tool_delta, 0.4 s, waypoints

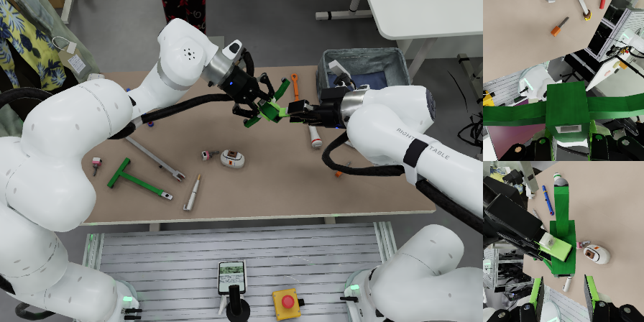R 115 807 542, -75 57 33, 64 76 13, 49. L 75 833 572, 76 57 -33, 65 -62 43, 33. Camera 1093, -1 89 45, 100 1 0

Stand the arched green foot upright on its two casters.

R502499534501500500499 L500500500500500500467
